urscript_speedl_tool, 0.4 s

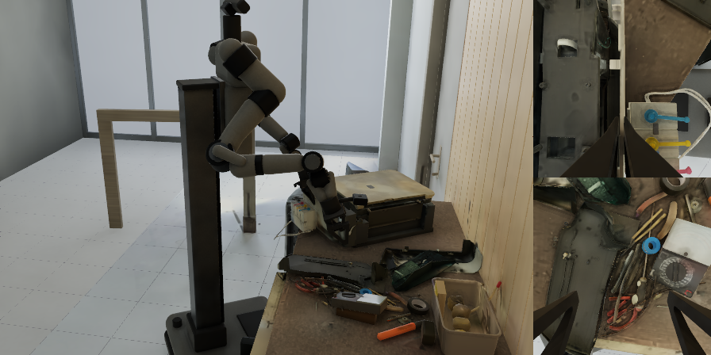R 236 715 1446, 40 92 -1, -3 0 -100, 89. L 186 780 1866, 30 85 -43, -91 12 -39, 4. Base. Camera 906, 0 34 94, 100 0 0

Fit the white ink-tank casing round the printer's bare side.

speedl(in_tool([0.000, 0.000, 0.000, 0.00, 0.00, 0.00]), a=5) # right
rq_move(3) # right
speedl(in_tool([-0.003, 0.000, -0.001, 0.01, 0.00, 0.00]), a=5) # left
rq_move(255) # left
set_base([0.000, 0.000, 0.000])
